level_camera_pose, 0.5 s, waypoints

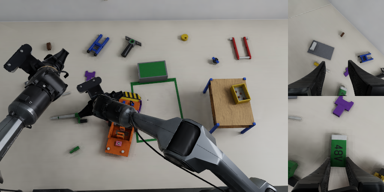R -162 831 342, -23 88 42, 87 -1 49, 30. L -296 635 371, -38 71 60, 64 -26 72, 44. Camera 850, 0 91 41, 100 0 0
R459708336477588542587499549030 L426659343462571560564474572044

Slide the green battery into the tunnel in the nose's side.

R460706336478588542588499548000 L426659343462571559564474572043
